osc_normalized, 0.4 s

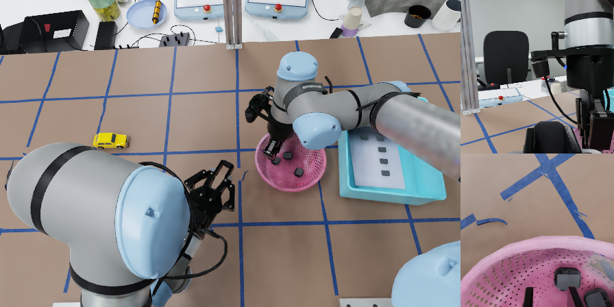R 502 -108 77, -14 8 -99, 84 -52 -16, 30. L 416 27 189, 87 -50 -1, -50 -87 0, 25. Camera 167 -10 806, 42 4 -91, -2 -100 -5

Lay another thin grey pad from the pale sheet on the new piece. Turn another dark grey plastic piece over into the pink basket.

[-0.042, 0.099, 0.093, 0.195, 0.321, 0.005, 0.29, 0.017, -0.063, -0.001, -0.008, -0.010, -0.001, 1.00]
